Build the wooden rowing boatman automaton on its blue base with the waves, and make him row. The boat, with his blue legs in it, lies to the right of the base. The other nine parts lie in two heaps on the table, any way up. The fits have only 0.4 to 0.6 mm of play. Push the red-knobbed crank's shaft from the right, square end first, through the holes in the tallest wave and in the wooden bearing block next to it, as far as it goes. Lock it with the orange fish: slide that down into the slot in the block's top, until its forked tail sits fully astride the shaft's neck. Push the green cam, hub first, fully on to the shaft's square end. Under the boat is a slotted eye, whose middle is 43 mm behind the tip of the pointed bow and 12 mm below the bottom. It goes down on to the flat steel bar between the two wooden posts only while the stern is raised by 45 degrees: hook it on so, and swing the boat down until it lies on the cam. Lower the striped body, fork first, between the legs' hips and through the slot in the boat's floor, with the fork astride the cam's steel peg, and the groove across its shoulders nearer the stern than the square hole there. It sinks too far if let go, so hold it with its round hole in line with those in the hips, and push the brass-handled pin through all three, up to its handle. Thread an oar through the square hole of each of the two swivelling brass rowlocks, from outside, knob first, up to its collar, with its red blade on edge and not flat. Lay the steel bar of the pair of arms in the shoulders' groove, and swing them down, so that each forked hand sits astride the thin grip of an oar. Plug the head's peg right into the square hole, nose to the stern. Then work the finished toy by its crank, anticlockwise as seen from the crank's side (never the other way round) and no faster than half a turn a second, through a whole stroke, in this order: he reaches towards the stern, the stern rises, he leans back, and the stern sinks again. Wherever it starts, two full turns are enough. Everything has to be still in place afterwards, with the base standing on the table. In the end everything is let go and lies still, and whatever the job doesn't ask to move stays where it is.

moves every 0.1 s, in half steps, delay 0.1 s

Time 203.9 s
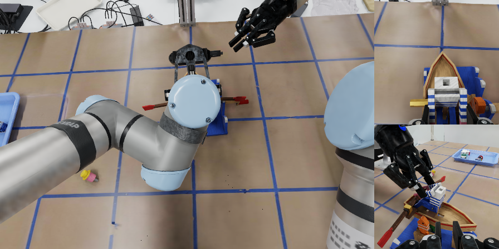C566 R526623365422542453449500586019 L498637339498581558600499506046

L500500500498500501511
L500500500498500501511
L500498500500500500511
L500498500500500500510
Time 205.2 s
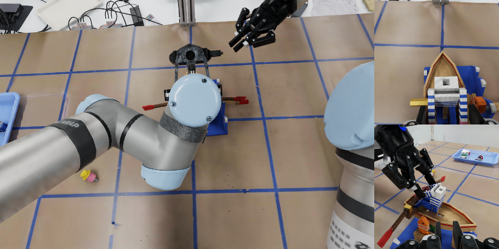C566 R526623365422542453449500586019 L498637339498582558600499506057

L451464443482496504500
L406482426461492509500
L361508418442486509481
L329530415430484508482
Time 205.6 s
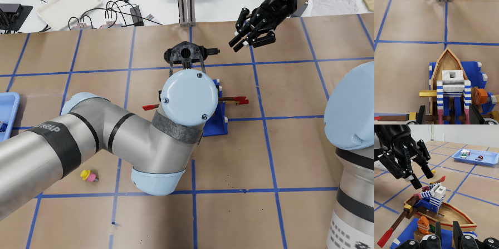C566 R526623365422542453449500586019 L493633334496585553600501507057

L310542412423482500481
L302550410419480493490
L301552408420476483494
L302552410420474476500
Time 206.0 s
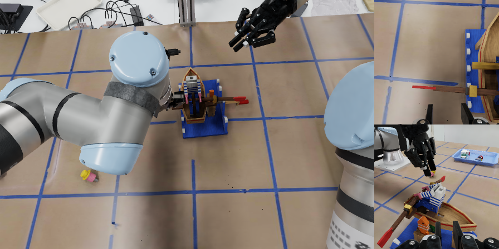C566 R526623365422542453449500586019 L471638324492597524599505513038

L302552410424470467500
L305552410427468460500
L306550412433466452500
L306550412436462445500
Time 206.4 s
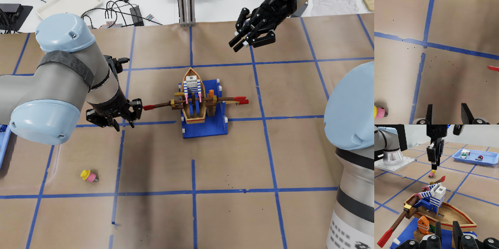C566 R526623365422542453449500586019 L447644314502600491597500523038

L307548414444458438500
L308548415449454435500
L312550418456450431500
L316548420462448430500
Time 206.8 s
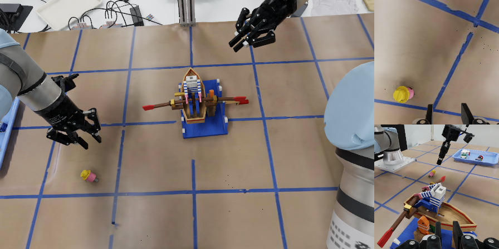C566 R526623365422542453449500586019 L423650304528591470590485541038

L368556428472456442500
L418564435482466455500
L459552452488478470500
L485538467494486483500
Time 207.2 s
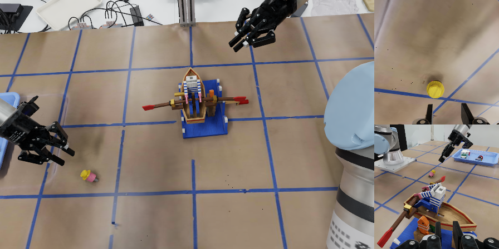C566 R526623365422542453449500586019 L406656295555577467575471559038

L496524482497492490500
L499514491497496495500
L500508496
L501506497
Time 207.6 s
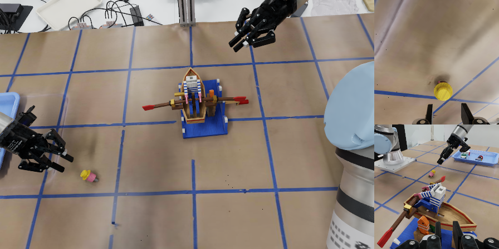C566 R526623365422542453449500586019 L404660292560573468571468563038

L501504497
hold
hold
hold
